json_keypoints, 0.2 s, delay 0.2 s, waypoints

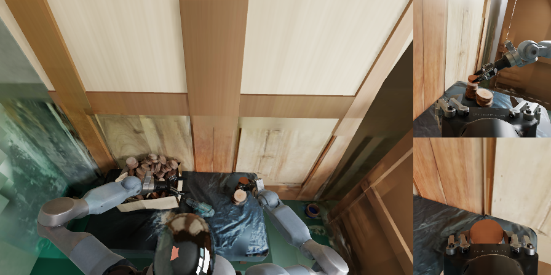R 625 -250 107, 73 29 -62, 37 -93 0, 61. L 498 77 253, 22 -93 -31, -95 -27 14, 89. Camera -99 -56 1296, 68 3 -74, 4 -100 -1
{"right": {"points": [537.4, -284.9, 181.7, 610.2, -212.8, 107.3, 640.0, -288.1, 107.5]}, "left": {"points": [472.3, 188.4, 290.1, 446.0, 62.5, 260.7, 550.5, 91.8, 245.9]}}

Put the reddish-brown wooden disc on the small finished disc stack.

{"right": {"points": [537.5, -283.8, 169.6, 613.2, -218.3, 95.6, 637.6, -279.7, 95.8]}, "left": {"points": [471.6, 188.3, 289.2, 445.2, 62.2, 260.4, 550.3, 91.6, 245.9]}}
